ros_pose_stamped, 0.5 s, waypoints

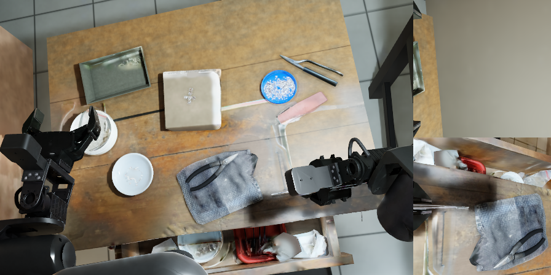R 252 -201 39, -1 50 -86, 100 4 1, 6. L 469 232 227, 96 -15 -25, -15 -99 1, 107. Camera 162 -133 991, 24 13 -96, -14 -98 -16
right_pose: {position: {x: 0.2524, y: -0.2012, z: 0.0389}, orientation: {x: -0.667, y: -0.699, z: -0.184, w: 0.184}}
right_gripper: {position: 0.0059}
left_pose: {position: {x: 0.4687, y: 0.2321, z: 0.2270}, orientation: {x: 0.790, y: -0.057, z: 0.609, w: 0.051}}
left_gripper: {position: 0.1074}

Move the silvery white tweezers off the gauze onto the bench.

right_pose: {position: {x: 0.2502, y: -0.2041, z: 0.0208}, orientation: {x: -0.669, y: -0.697, z: -0.181, w: 0.186}}
right_gripper: {position: 0.0236}
